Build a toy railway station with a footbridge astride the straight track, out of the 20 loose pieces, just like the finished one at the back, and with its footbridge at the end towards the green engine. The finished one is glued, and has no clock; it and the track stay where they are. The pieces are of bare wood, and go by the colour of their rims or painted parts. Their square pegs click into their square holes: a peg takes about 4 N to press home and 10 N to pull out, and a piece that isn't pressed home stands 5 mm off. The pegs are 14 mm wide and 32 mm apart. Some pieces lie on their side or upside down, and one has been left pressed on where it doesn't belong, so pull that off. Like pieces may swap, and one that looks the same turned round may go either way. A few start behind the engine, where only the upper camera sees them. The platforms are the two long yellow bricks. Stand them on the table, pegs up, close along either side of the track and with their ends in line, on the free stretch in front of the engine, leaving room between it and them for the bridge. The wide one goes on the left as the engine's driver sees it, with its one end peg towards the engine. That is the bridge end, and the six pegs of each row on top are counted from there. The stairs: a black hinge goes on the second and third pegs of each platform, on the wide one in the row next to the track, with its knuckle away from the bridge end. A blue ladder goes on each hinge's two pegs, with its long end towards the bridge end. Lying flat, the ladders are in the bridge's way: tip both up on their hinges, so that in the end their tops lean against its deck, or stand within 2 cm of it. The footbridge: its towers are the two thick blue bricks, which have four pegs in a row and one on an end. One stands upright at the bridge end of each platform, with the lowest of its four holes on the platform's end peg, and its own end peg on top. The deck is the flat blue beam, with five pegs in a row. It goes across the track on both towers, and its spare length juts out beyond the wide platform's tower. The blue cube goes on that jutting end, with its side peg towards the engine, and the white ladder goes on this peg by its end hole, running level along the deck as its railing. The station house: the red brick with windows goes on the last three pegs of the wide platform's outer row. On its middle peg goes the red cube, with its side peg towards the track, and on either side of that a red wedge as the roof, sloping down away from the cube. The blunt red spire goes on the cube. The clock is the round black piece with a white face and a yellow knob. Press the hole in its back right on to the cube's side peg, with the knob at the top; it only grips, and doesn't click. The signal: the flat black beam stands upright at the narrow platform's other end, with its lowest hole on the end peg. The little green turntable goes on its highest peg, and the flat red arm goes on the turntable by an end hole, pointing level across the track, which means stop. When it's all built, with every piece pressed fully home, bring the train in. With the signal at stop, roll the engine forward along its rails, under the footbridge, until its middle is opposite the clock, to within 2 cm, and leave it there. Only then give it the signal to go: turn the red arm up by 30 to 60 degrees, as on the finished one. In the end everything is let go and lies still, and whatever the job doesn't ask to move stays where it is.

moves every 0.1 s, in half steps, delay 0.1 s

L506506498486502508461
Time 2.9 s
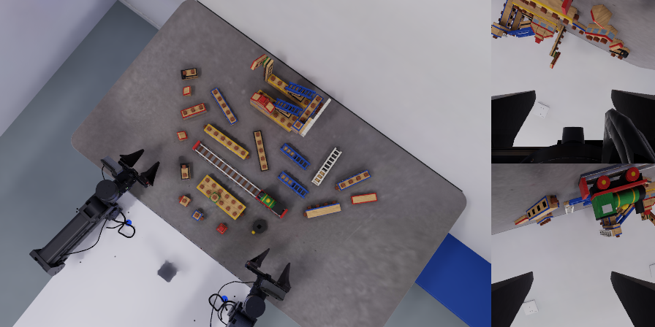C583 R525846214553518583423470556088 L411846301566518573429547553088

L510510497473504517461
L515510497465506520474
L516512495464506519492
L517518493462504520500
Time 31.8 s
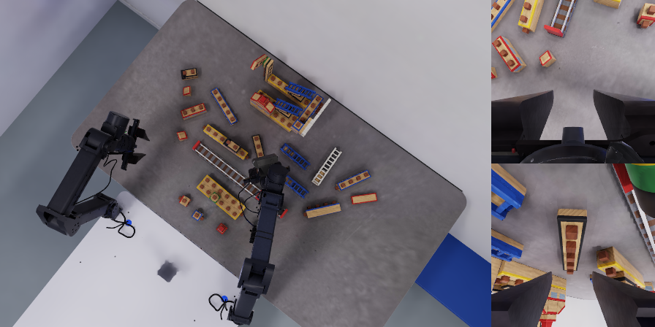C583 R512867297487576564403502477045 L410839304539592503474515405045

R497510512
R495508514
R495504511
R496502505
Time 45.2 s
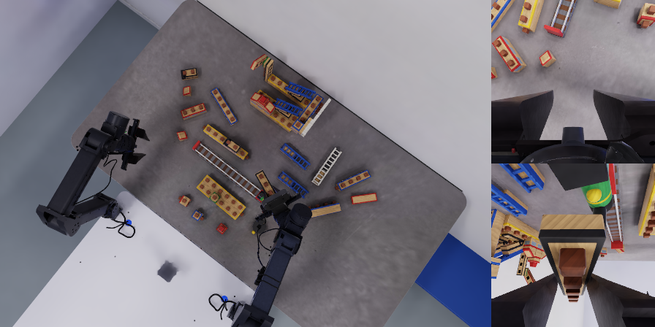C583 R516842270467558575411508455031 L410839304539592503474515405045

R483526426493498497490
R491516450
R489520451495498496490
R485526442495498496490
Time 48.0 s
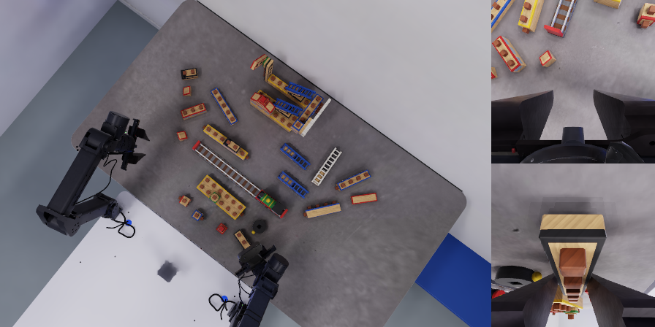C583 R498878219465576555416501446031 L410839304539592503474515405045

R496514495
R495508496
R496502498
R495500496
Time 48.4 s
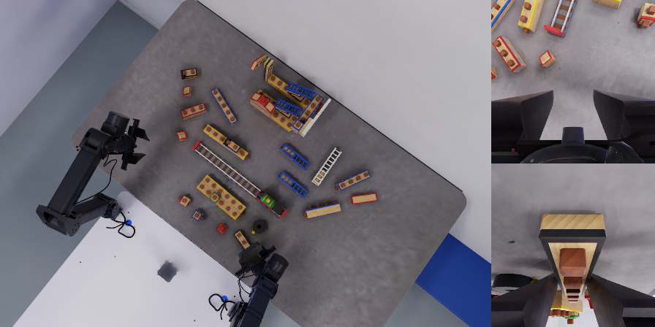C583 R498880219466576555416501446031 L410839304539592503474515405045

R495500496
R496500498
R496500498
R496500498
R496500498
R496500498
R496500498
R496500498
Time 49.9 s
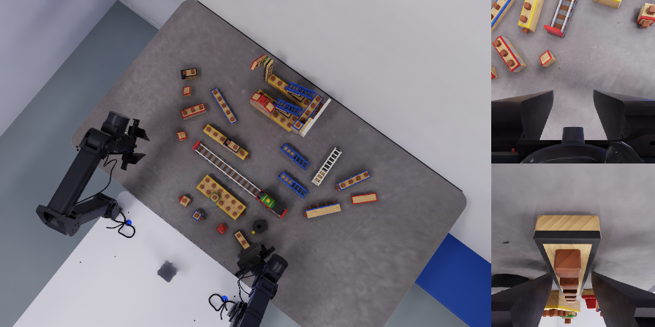C583 R497880218464576554417501445044 L410839304539592503474515405045

R504498502
R504498502
R504498502
R507496503
R508494501502500496500
R511474495
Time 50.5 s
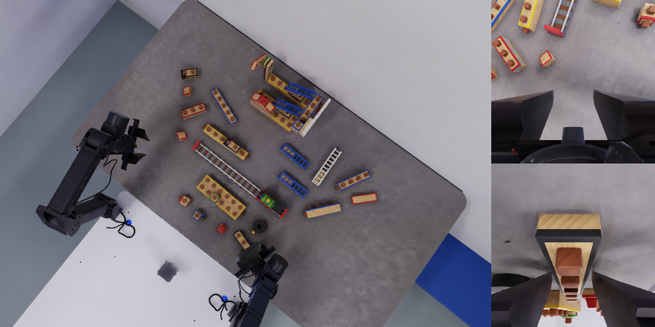C583 R497880218465576555417501445045 L410839304539592503474515405045

R514456485
R507450493493510507500
R492454503484520519500
R486464515480530524536
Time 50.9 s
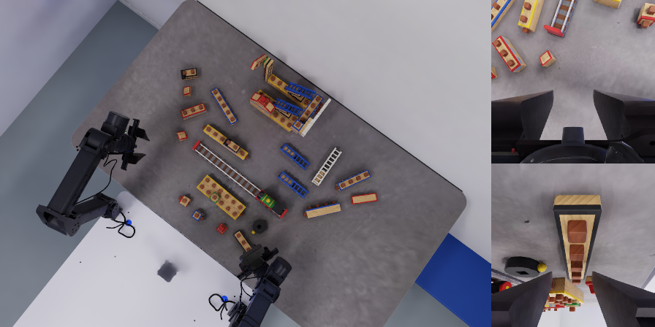C583 R499872218466576555415500448045 L410839304539592503474515405045

R485472521479534525536
R489478523478536524523
R492480526478536524505
R493482525476536522500
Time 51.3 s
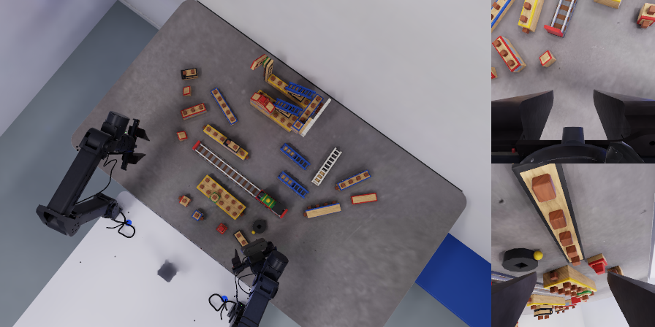C583 R496867222464577552408481465080 L410839304539592503474515405045

R492484523476534522500
R494488522477534519500
R494490522477536519500
R495492524476536518500
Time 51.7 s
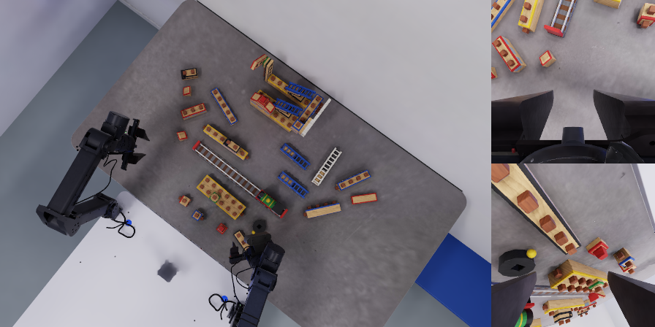C583 R494864226463580548407465487081 L410839304539592503474515405045

R495492524476536518500
R496494522476536518500
R496496522476536518500
R496500522475536516500
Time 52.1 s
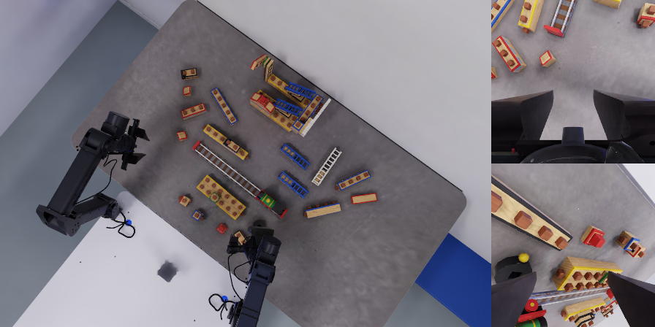C583 R492863230463582544412454512081 L410839304539592503474515405045

R496500522476536515500
R496500522475536513500
R496500522475536513500
R496502522477536512500
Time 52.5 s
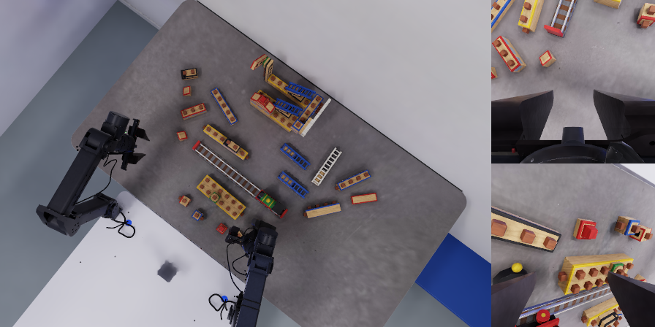C583 R491863234462584538423449537081 L410839304539592503474515405045

R496502522477538512500
R496500522477538509500
R496500522477538509500
R498502521477540509500
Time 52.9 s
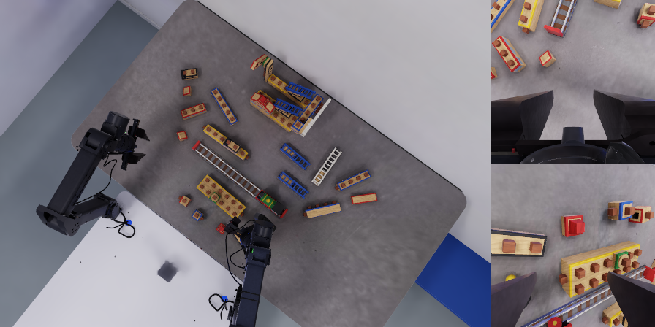C583 R489863238463586534437450560081 L410839304539592503474515405045

R499502523477540509500
R499502523477540509500
R498502521477540506500
R498504521477540506500
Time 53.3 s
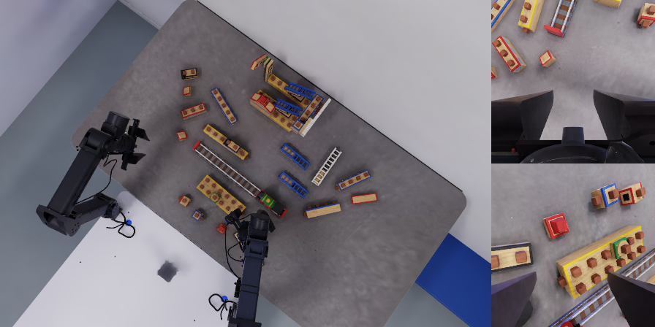C583 R487863242463588530457455578081 L410839304539592503474515405045

R498504521477542506500
R498504521479542505500
R498504521479542505500
R499506523479542505500
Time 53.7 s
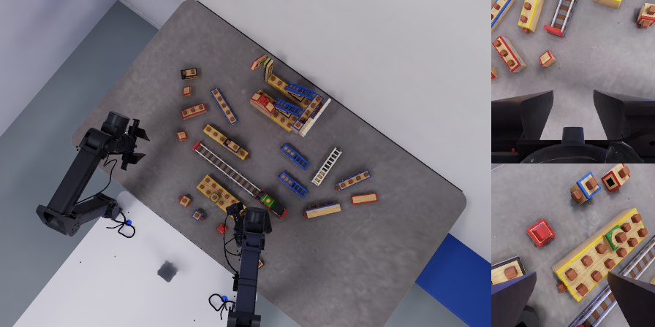C583 R485863246464589527479464591081 L410839304539592503474515405045

R501506522479542505500
R500506520479542505500
R500508520478542504500
R499508518480544502500
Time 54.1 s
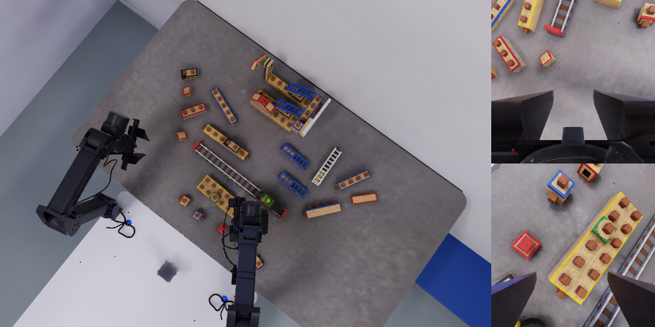C583 R483864250465591524504475597081 L410839304539592503474515405045

R499510518480544502500
R500510520481544504500
R500510520480544502500
R500510517481542501500
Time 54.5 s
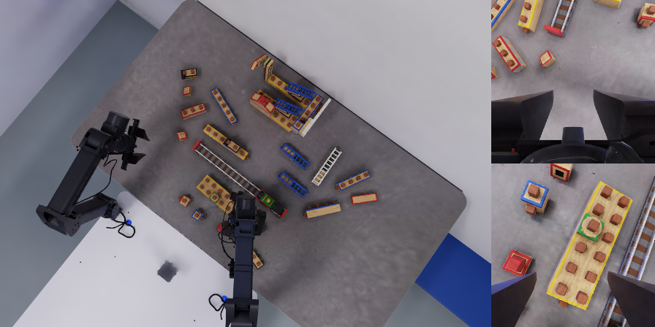C583 R481865253467592522529487595081 L410839304539592503474515404045

R501510514484538502500
R504510512487530499500
R505510511489526498500
R503512510489526498500
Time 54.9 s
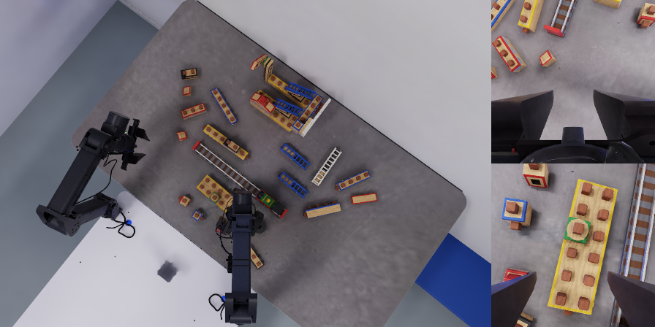C583 R480865256469593521547496588081 L410839304539592503474515404045

R501514509487526499500
R503512508489522498500
R507508503493514497500
R509506499496508495500
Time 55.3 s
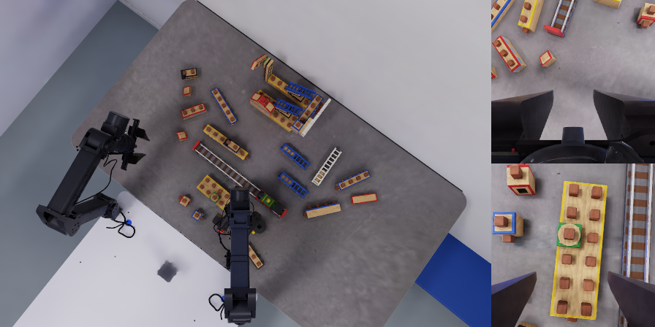C583 R479867258470593520558501582081 L410839304539592503474515404045

R509506499496504495500
R509506499
R506506498
R506504498
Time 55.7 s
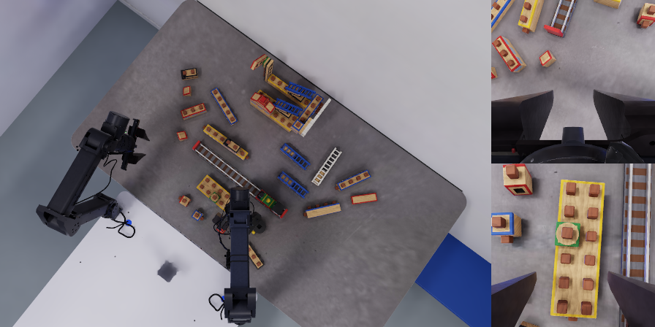C583 R480867258471594520559501580081 L410839304539592503474515404045

R504502499
hold
hold
hold
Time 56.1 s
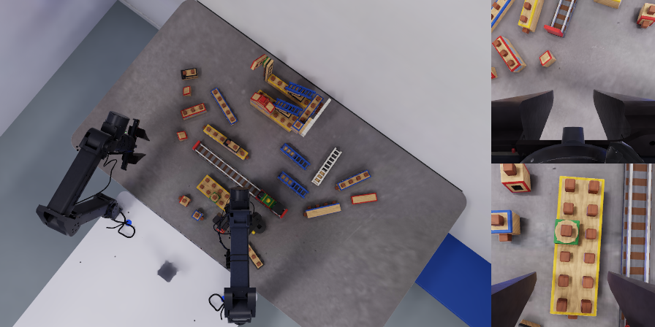C583 R480867258472594519560501580081 L410839304539592503474515404045

R496518505498504501500
R494532509498508501500
R491536511498508501500
R491532509498508501500
R494520505
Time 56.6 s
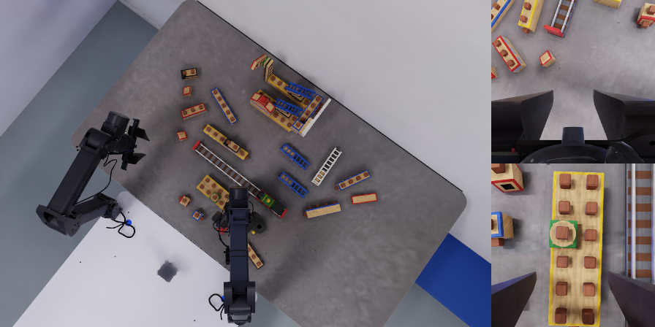C583 R479872259472594519563503578081 L410839304539592503474515404045

R497516502
R497516502
R496520501
R496520501
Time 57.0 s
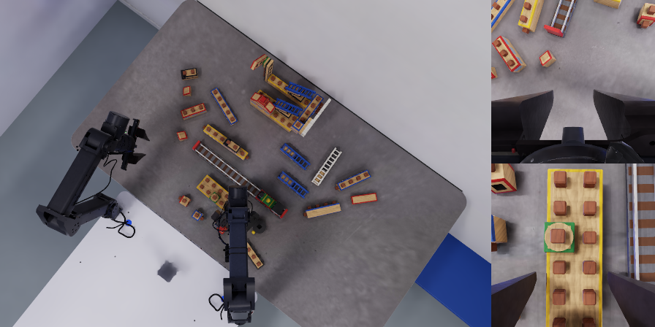C583 R479875260473594519564503576081 L410839304539592503474515404045

R496518501
R496518501
R496512501500500500460
R497506500500500500460
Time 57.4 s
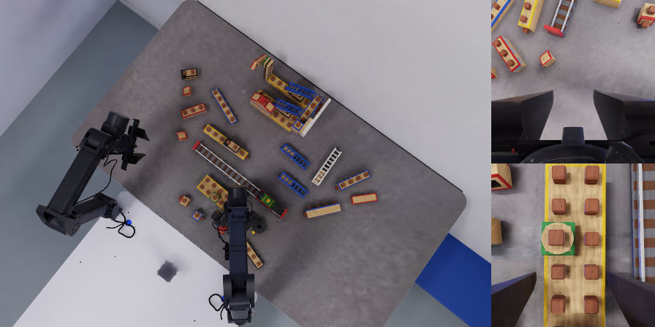C583 R478878260473594519564503576074 L410839304539592503474515404045

R498502497500500500460
R498502497500498500460
R498502497500498500460
R498504497500498500460
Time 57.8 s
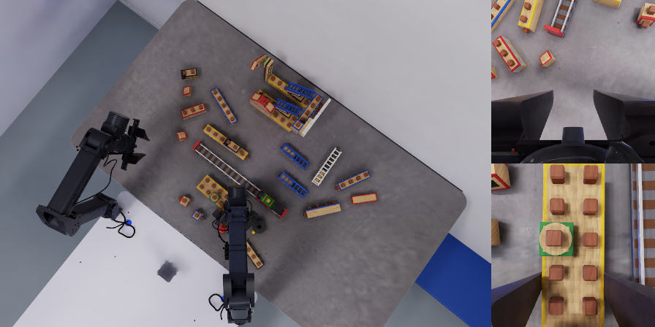C583 R478878261473594520565503576064 L410839304539592503474515404045

R498502497
R498502497
R498502497
R498502497
hold
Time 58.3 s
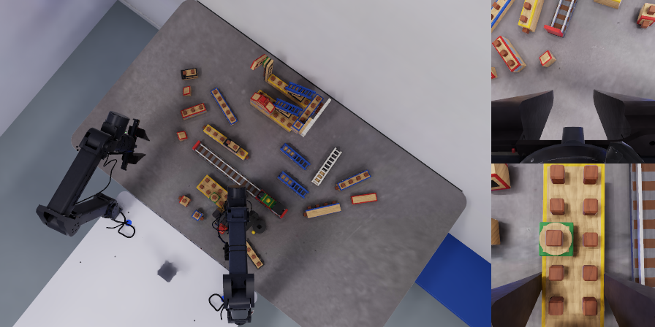C583 R478878261473594520565502576064 L410839304539592503474515404045

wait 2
R497484502
R495466506
R481456529503498500490
R470450557508498501490
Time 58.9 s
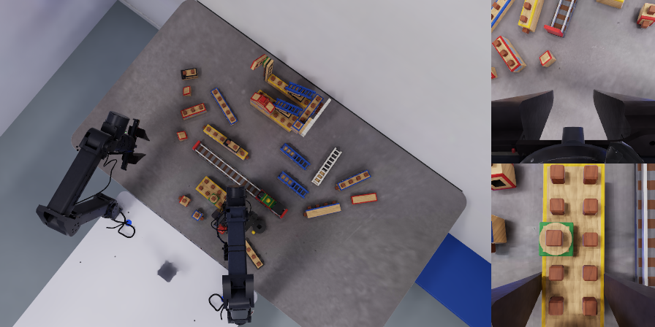C583 R477876260474595517564504577064 L410839304539592503474515404045

R476464549511500502490
R475480548505502504490
R474490553
R471488558504502502490
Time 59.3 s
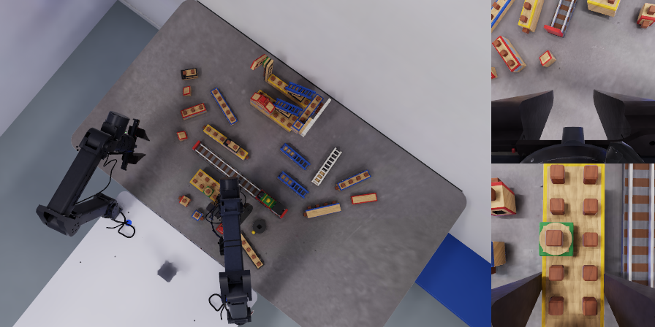C583 R472873268473595518562502578064 L410839304539592503474515404045

R476494545
R486502535501502502490
R490506530
R490500527
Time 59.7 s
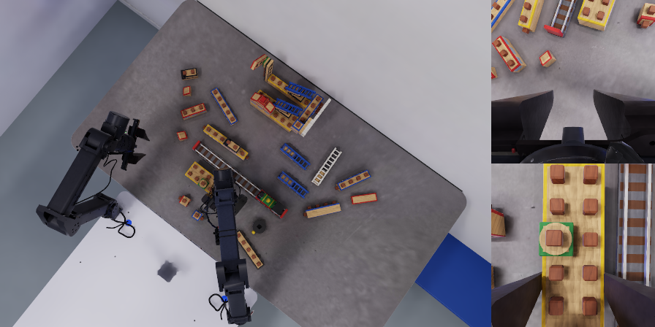C583 R468875274473595517561503579064 L410839304539592503474515404045

R492492523
R497494520
R500498517
R500500517504504502490
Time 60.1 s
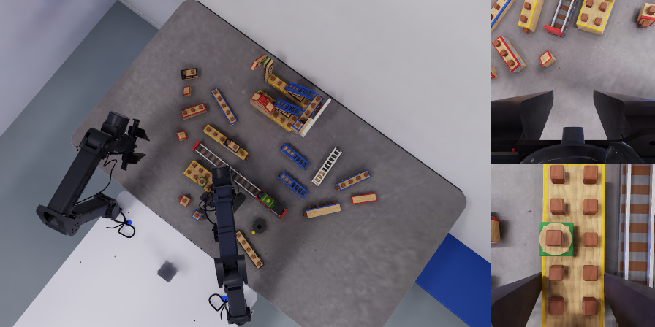C583 R467877276473595516561504579064 L410839304539592503474515404045

R499502516
R501506514
R501502512
R501500512
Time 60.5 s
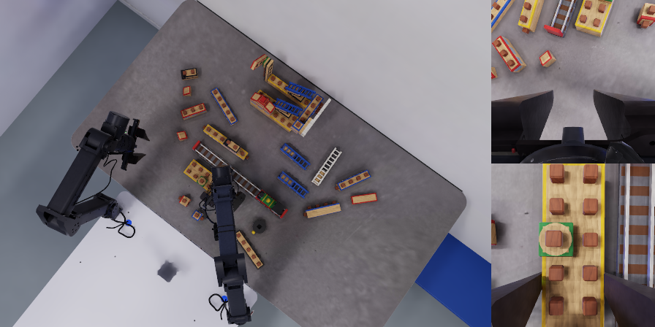C583 R467878277473595517561503579064 L410839304539592503474515404045

R501500512
R501502512
R501500512
R501500512
R501500509
R500500507
R502500506
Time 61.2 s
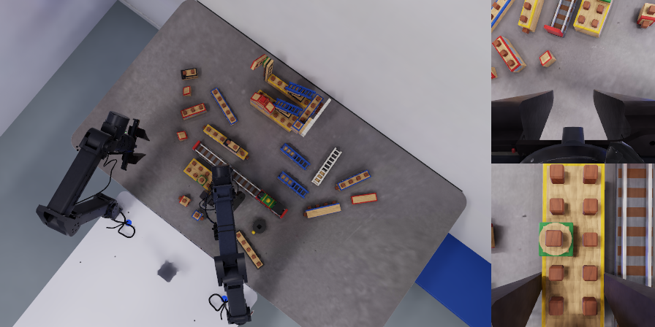C583 R466878277472594518562503578064 L410839304539592503474515404045

R502500503
hold
hold
hold
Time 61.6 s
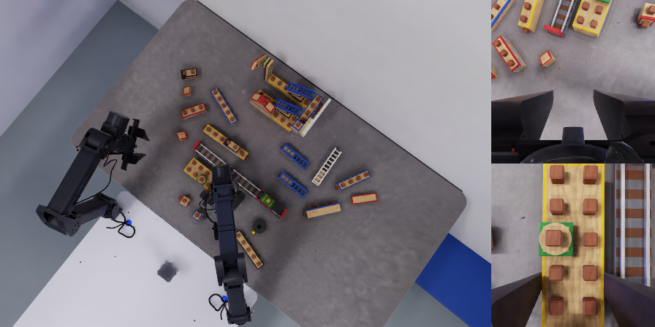C583 R466878278472594519562503578064 L410839304539592503474515404045

hold
L516510491499506498493
L533518481495510496493
L552526472493516493495
L562532470491518494500
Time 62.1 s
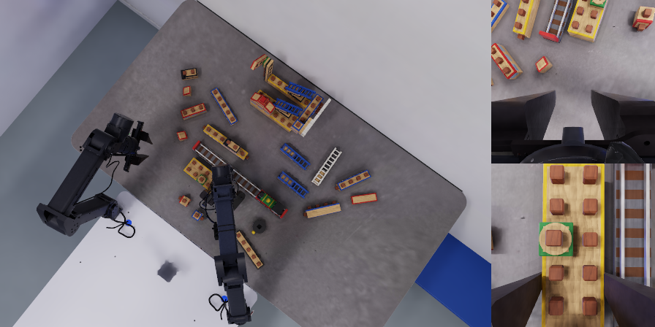C583 R466878278472594519562503578064 L413841301540592500470513406039

L554528473491514494500
L554526473491514494500
L558528470489514495500
L563532467489516495500
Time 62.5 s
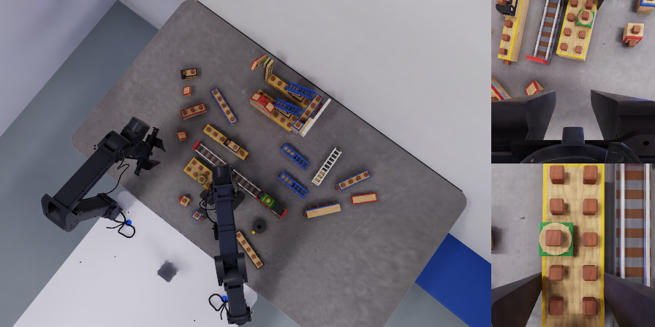C583 R466878278472594519562503578064 L423847296542590490460509409038

L563532467489516495500
L564532466489516495500
L563532467488514497500
L561532465488512497500
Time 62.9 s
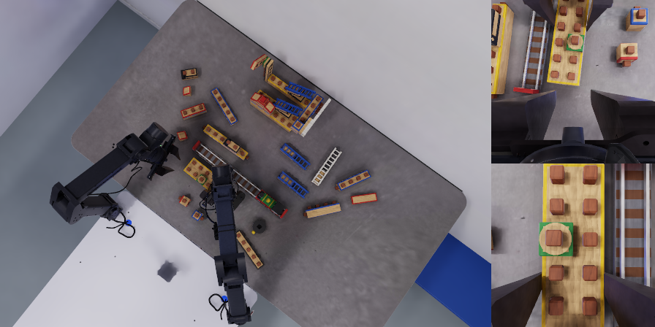C583 R466878278472594519562503578064 L434853290542588480450504414038

L563532467489512498500
L558526470490510497500
L550524476493508497500
L539520482493506497500
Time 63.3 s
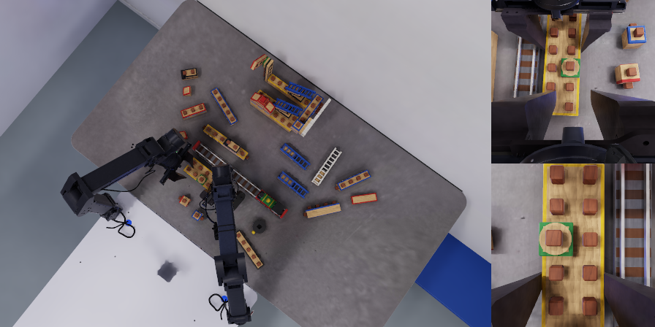C583 R466878278472594519562503578064 L444859284540587471443499418038

L531518485495504496500
L525514487496504498500
L520510490
L513514493
